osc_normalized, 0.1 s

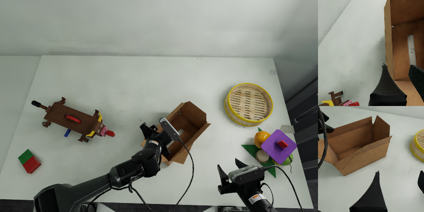R 166 -243 254, 77 26 -59, 32 -95 0, 60. L 296 -1 210, 65 -10 -75, -62 -65 -45, 37. Camera 62 -21 943, 42 2 -91, 2 -100 -2

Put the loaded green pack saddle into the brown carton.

[0.004, -0.016, -0.002, 0.002, 0.000, -0.012, -0.21, 0.011, -0.003, -0.028, 0.000, 0.000, 0.000, 0.28]
